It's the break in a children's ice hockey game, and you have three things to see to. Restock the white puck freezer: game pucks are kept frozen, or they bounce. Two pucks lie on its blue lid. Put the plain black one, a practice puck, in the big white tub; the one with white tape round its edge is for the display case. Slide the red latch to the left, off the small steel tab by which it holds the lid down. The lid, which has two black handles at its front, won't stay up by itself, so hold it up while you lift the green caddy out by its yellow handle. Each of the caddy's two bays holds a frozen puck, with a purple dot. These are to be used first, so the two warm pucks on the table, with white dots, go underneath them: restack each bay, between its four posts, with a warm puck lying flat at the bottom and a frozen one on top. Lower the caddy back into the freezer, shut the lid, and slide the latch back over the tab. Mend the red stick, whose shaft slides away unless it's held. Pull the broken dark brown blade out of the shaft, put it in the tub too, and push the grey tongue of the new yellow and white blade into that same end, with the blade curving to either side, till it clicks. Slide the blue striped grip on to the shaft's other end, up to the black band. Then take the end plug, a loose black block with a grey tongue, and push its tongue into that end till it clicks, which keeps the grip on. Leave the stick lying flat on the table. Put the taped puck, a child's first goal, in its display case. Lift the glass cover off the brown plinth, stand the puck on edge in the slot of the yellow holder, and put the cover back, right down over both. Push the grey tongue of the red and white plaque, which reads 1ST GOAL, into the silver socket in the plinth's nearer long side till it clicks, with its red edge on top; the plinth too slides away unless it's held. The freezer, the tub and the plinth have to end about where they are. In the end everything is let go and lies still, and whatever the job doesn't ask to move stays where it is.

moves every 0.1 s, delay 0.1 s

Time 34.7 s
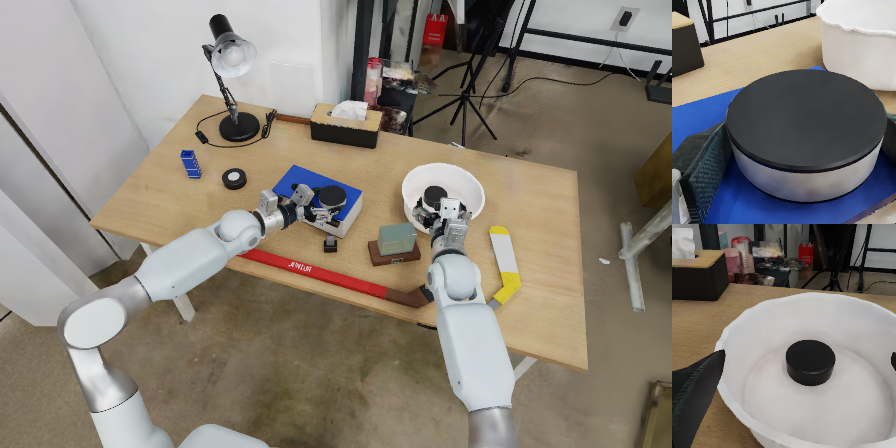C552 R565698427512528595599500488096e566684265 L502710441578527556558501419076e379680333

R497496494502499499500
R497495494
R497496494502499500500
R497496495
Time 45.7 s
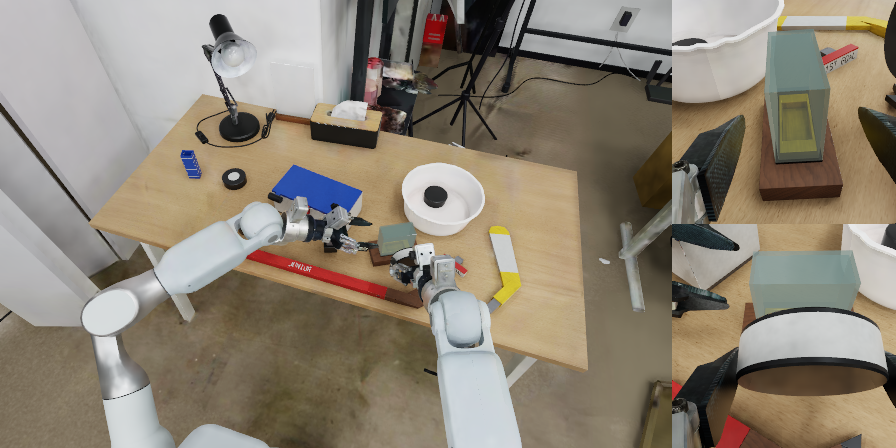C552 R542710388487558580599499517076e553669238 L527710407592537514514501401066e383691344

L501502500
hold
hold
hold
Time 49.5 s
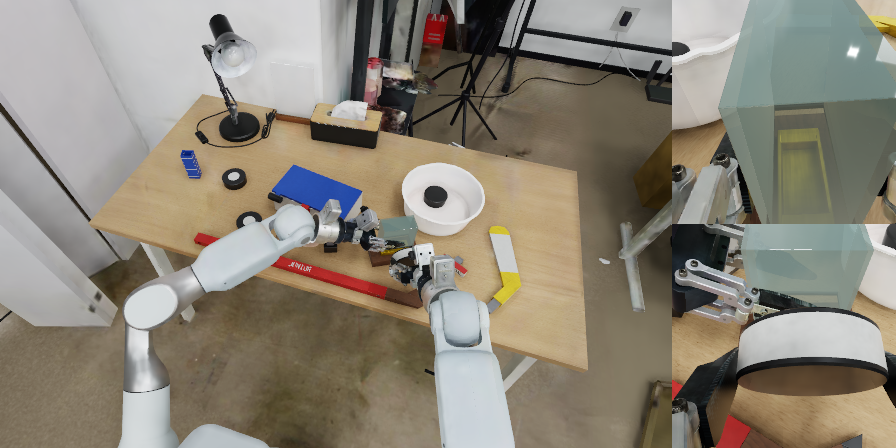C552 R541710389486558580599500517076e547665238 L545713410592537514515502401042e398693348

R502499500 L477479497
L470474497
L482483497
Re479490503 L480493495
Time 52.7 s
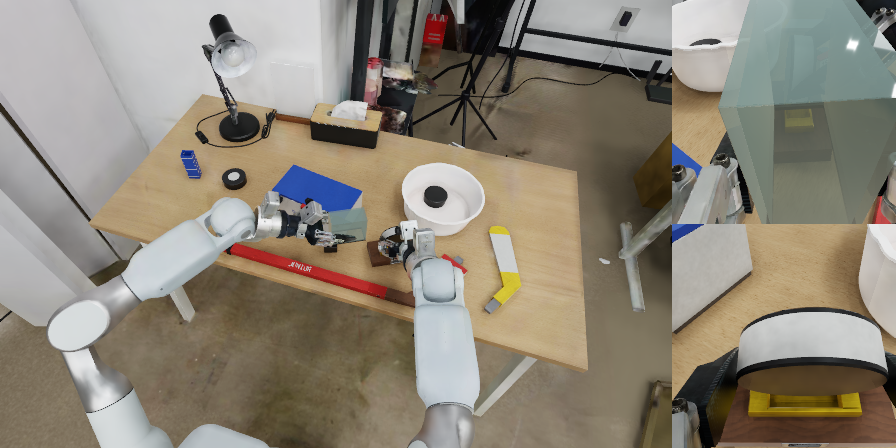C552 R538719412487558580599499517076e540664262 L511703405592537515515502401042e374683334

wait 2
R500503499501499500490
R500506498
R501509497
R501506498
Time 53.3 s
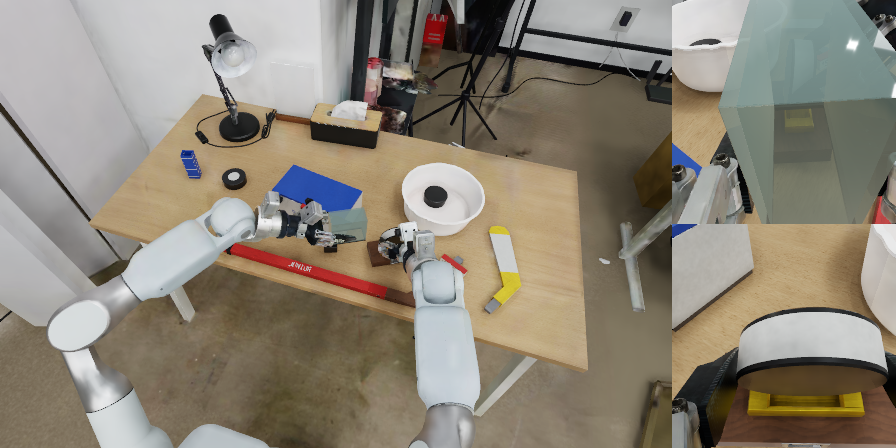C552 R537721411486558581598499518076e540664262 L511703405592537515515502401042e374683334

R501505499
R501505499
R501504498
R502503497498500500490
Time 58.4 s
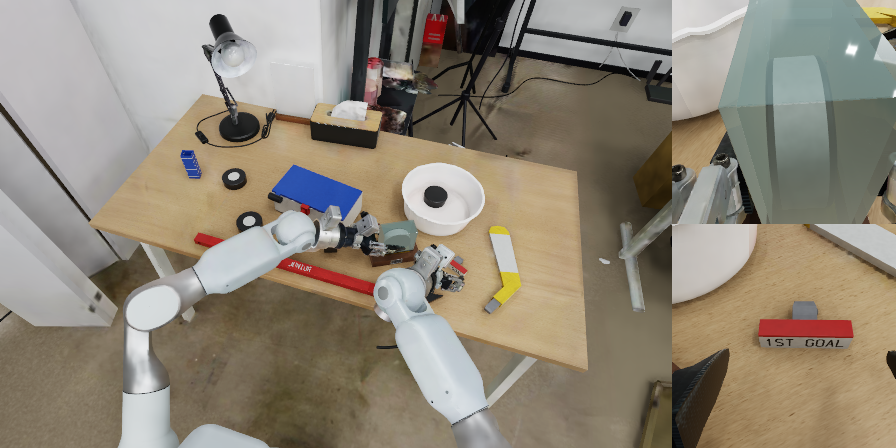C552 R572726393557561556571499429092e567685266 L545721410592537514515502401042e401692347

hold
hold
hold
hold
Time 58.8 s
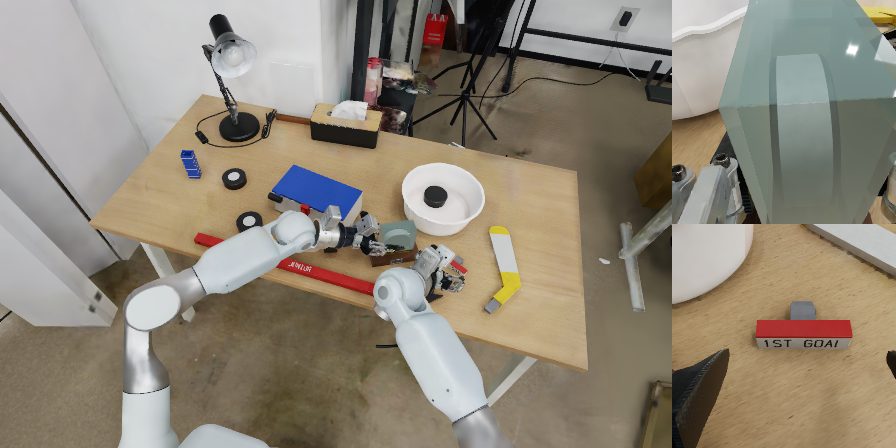C552 R572726393557561556570500429092e568687268 L545721410592537514515502401042e401692347

R507509505 L499501500
R511516510 L499502500
R512519511 L499502500
R510515508 L500503498
R508511507e507512507 L500503498
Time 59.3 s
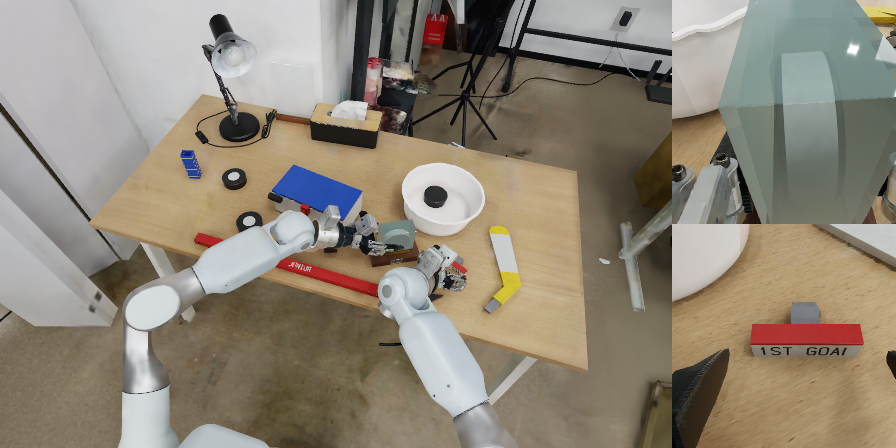C552 R576733397557561556570499429092e569689270 L544722410592537515515502401042e400692347

R507510506e507513507 L500503499
R505509505 L500503499
R503506504 L500503499e497506504
R503505504 L500503499e496507504
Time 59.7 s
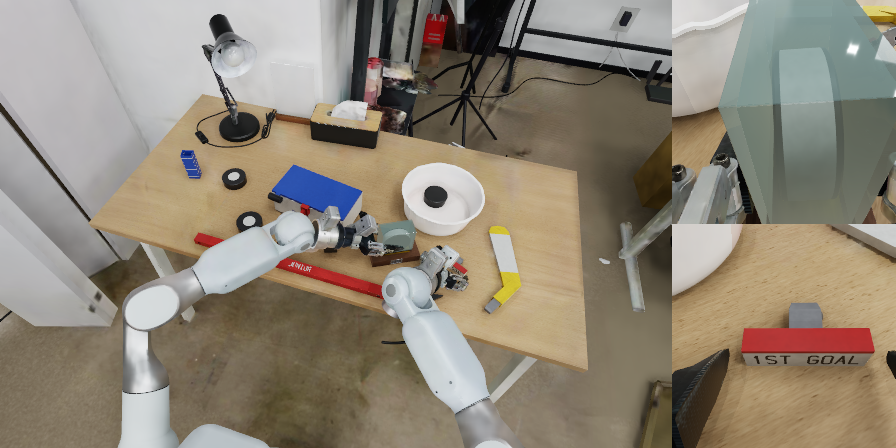C552 R578736398557561555570499429092e570692272 L544722410592537515515502401042e400693348

R504505504 L501503498
R503504502 L501502498
R502502501500500500460e504508503 L501503499
R501501501500500500460e504508503 L501504499
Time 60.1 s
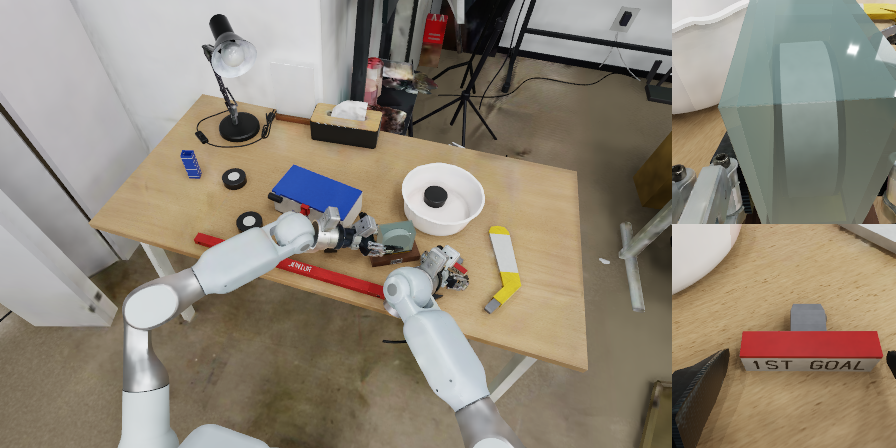C552 R579737399557561556570499429083e571693273 L544723410592537515515502401042e399694349

R500501500500500500460 L501504499
R500501500500500500460 L500503499
R500501500500500500460 L500502499
R500500500500500500460
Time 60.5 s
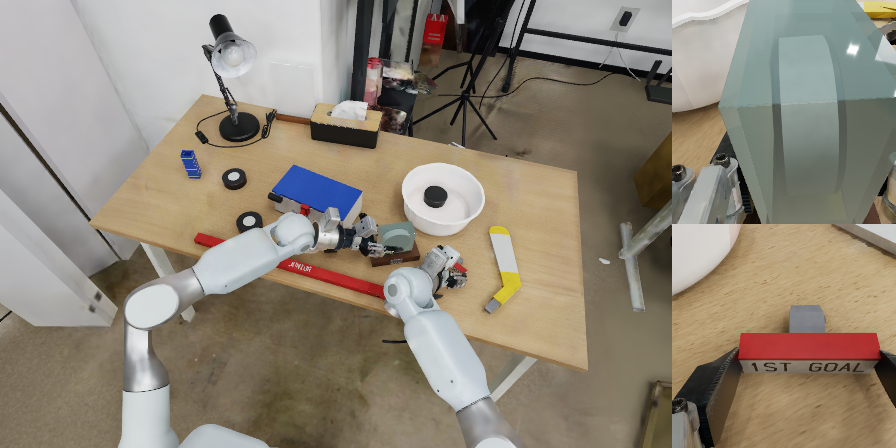C552 R579737400557561556570500429076e572694272 L544723410592537515515502401042e399695349

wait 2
R491489496500494500490 L501503499
R483479492500488500490 L501504498
R476481491501484500490 L500505498
R474491493501482500490 L500505499
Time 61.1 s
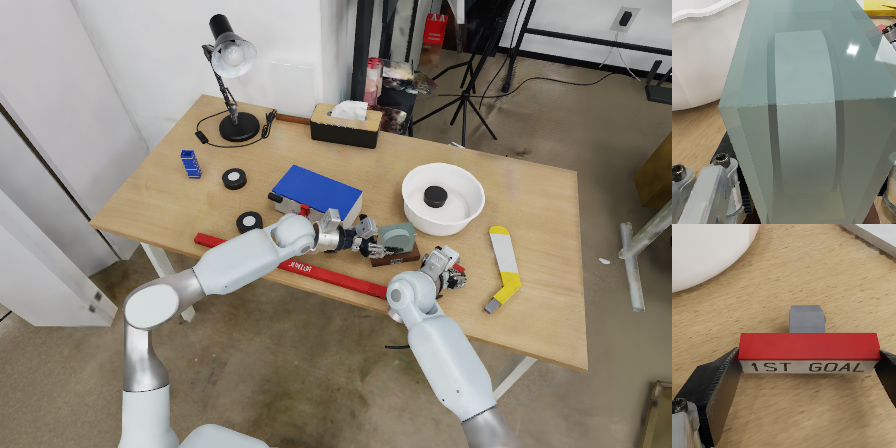C552 R573732397548561563580500439076e575696267 L545724410592537515515502401042e399695349

R474500493500482500490 L500504499
R474499493501482500490 L500502499
R473498494501481500490 L500502499
R474498493500481500490 L500502499
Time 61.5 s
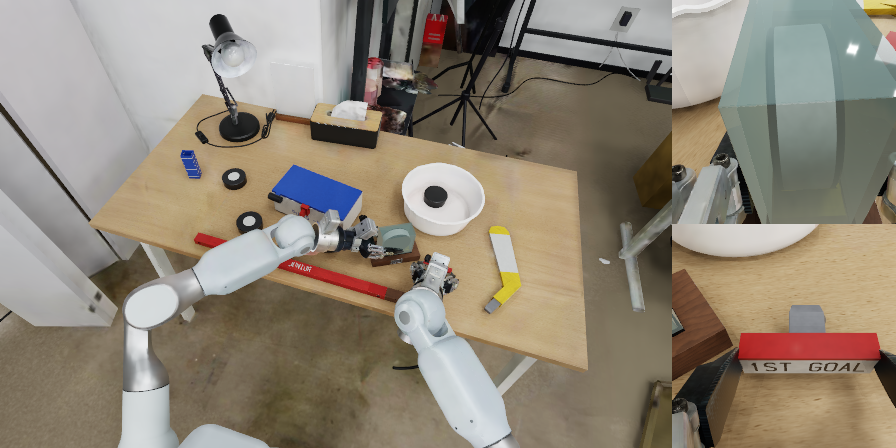C552 R563733394530561574593500463076e580700257 L545725410592537515515502401042e399695349

R475498493501482500490 L500502499
R475497493501482500490 L500502499e497506503
R474499493501482500490e504504483 L500502499e497506504
R475499494501482500490e496488479
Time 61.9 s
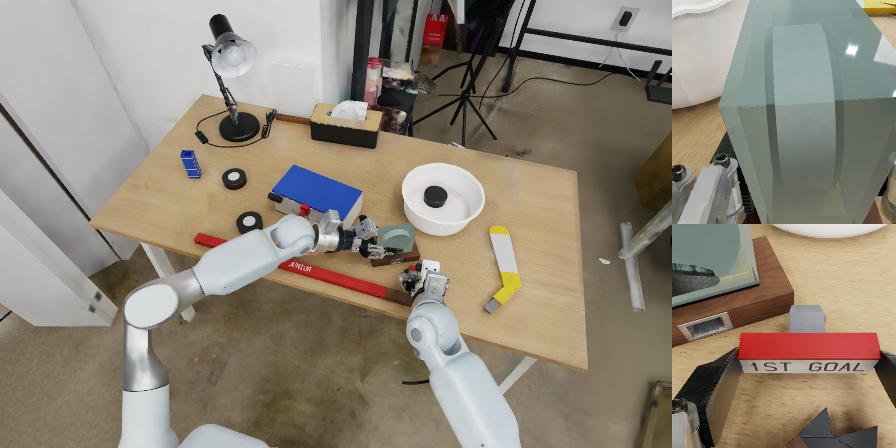C552 R552732391509560579599500489076e582703250 L544725410592537515515502401042e398696349

R479500493500484499490 L501502499
R485500493499487499490
R487500495500489499490e491484489
R496500498500495499490
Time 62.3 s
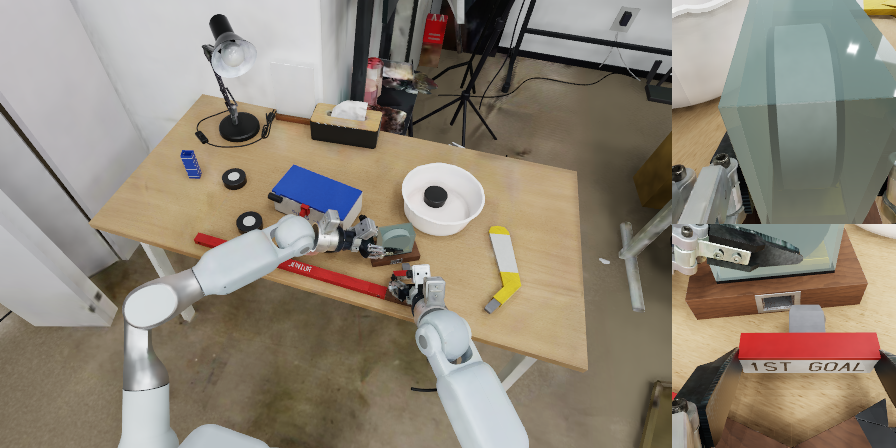C552 R544732388492560579599500510076e580699244 L544725410592537515515502401042e398696350

R498502502500498500490
R495503505500497500490
R495504505500497499490e489483500
R496503505501497500490e486478499
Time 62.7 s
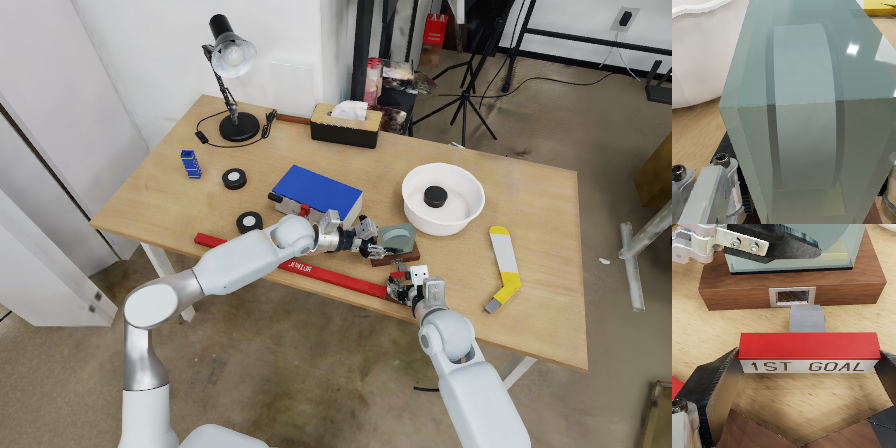C552 R542734390488560579599500515076e578696244 L545725410592537515515502401042e398696350

R498502504500498499490
R499505504500498499490
R497502504 Le498505503
R498501502e491487500 Le498505503
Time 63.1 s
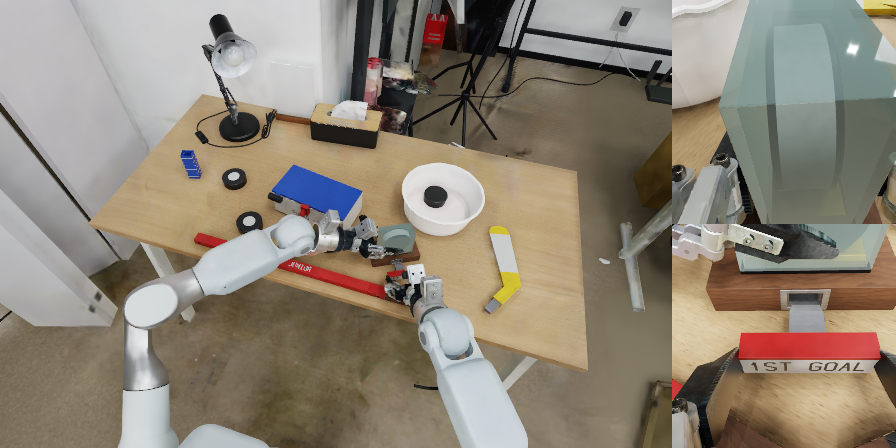C552 R541736391486560579598500517076e575691244 L545725410592537515515502401042e398697350

Re491487499
R502499500
hold
hold
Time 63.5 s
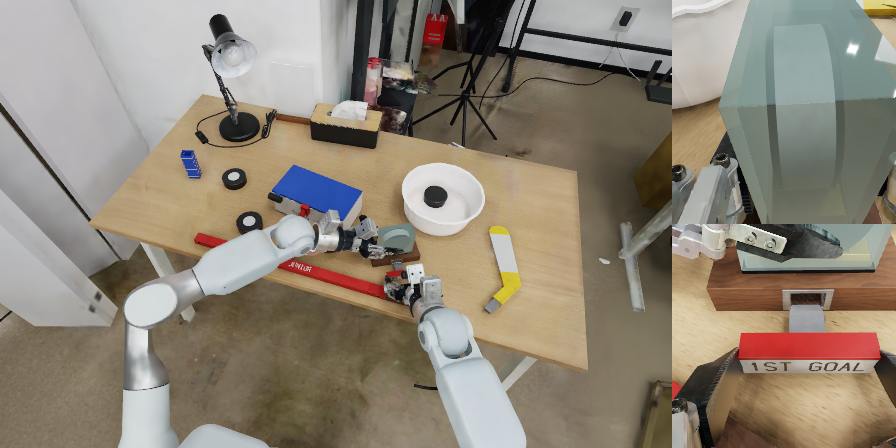C552 R541736391486560579598500518076e574689244 L545725410592536515515502401042e398698350

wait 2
R500500503
R500501506
R500502505
R499501505e487484502
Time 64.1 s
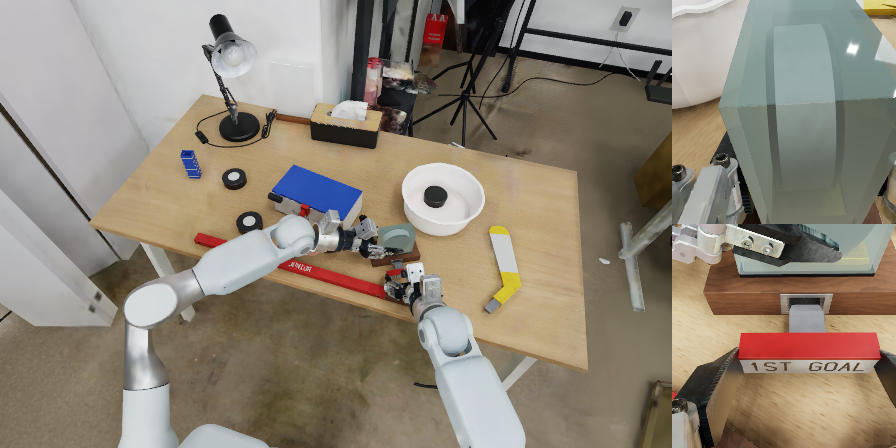C552 R541736392486560579598500517076e572687245 L545725410592536515515502401042e398698350

R498499506e483479503
R501500507
R502500507
R502499505
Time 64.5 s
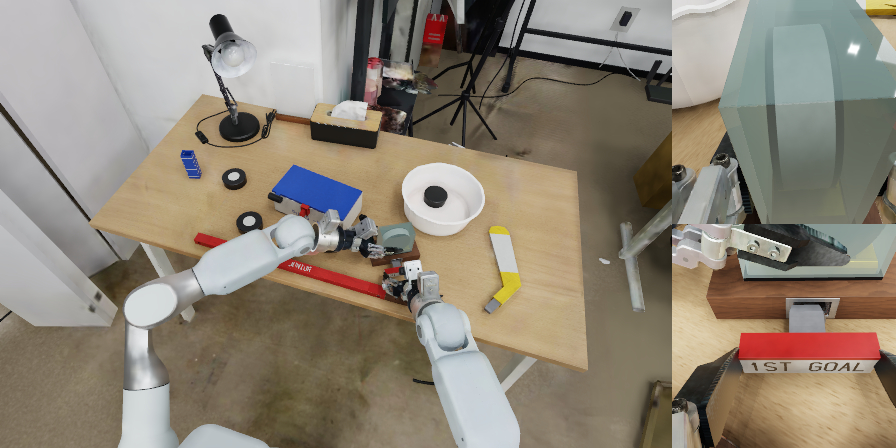C552 R540736394486560578598500518076e569683247 L544725411592536516516502401042e398698350

R502499503e494494500 L501501497
Re494494499 L501501496
L501501497
L500501498
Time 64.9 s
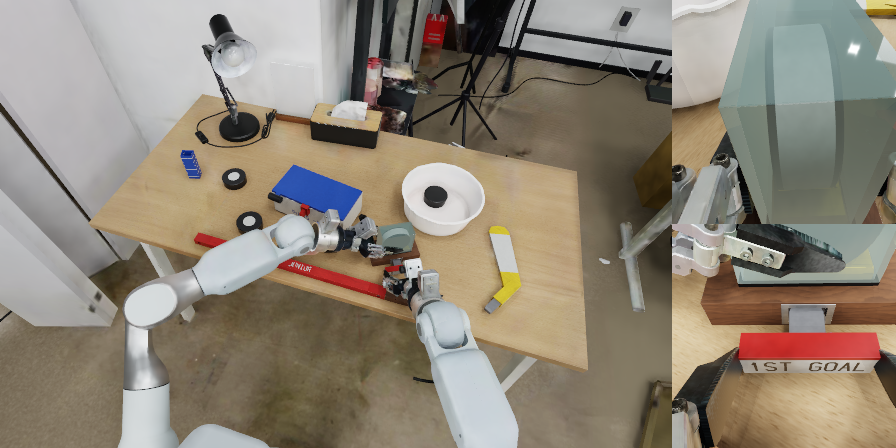C552 R540736395486560579598499518076e568682247 L544725410592536515516502401042e398698351

L500501498
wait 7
R499500505501500501490
R498500509
R499500510
R499499506e489489505
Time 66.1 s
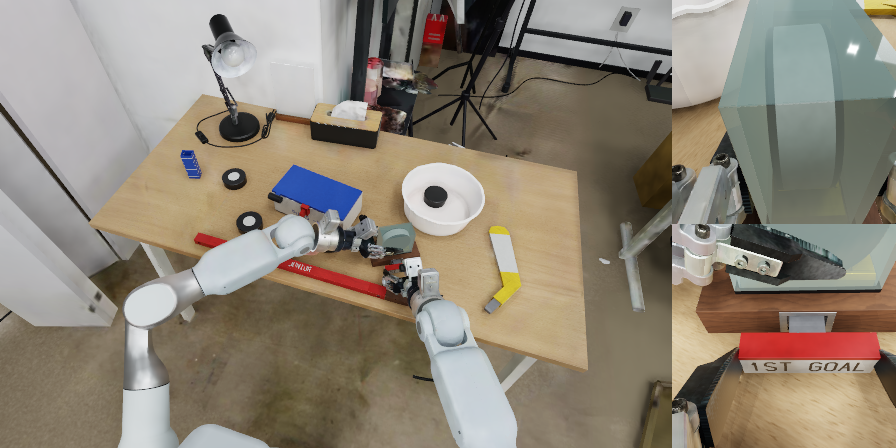C552 R540736397486559579598500518076e566681249 L545725410592537515515502401042e398698351

R499499506e488488504
R499499506
R499499508
R499500508501500500490
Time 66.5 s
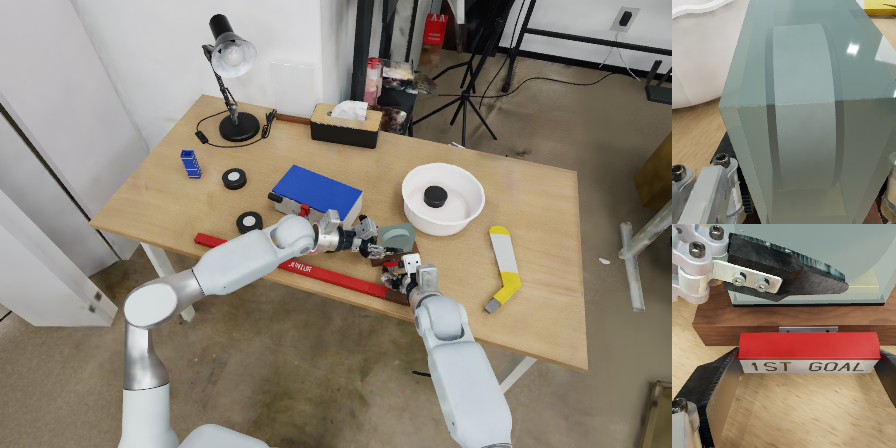C552 R540736400486559579598500517076e563678251 L544725410592537515515502401042e398698351

R499499506
R499499505e493494503
R500499503e493494502 L501501498
R501499502 L502501497
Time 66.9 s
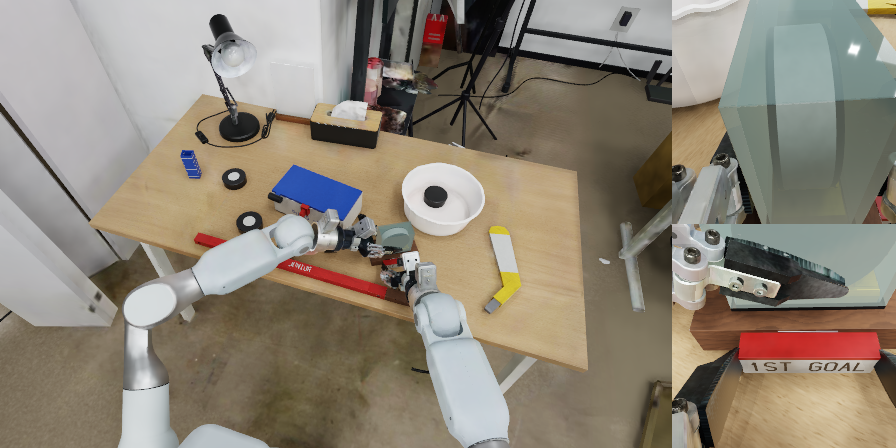C552 R539736401486559579598500518076e562677253 L544725411592536516516502401042e397698351

R501499502 L502501496
R500499502 L502501496
R500499502 L502501496
R500499502 L502501496
R501499502 L502501496
R501499502 L502501496
R500499502 L502501496
R500499502 L502501496
R500499502 L502501496
R501499502 L502501496
R501499502501500500518 L502501496500500500524
R500499502501500500518 L502501496500500500524
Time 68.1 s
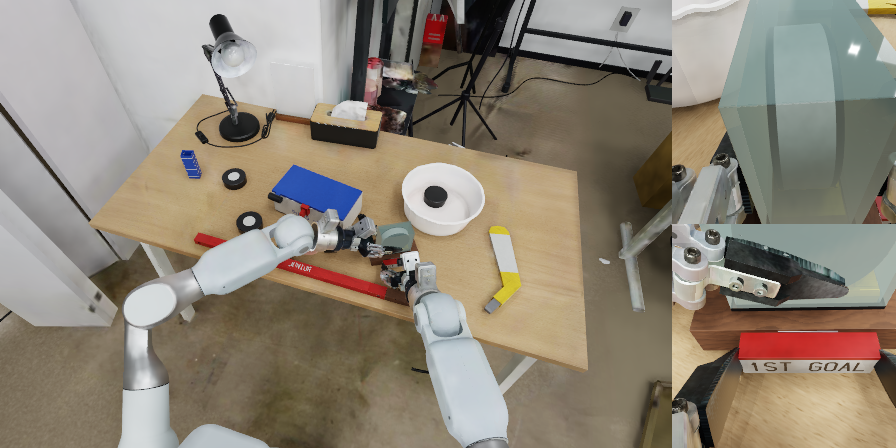C552 R539736401486559580598500518076e562676253 L544725411592537516516502401043e397698351

R501499501501500500515 L502500496500500500522
R501501500500500500505 L500495503501499500507
L499494505
L499494505
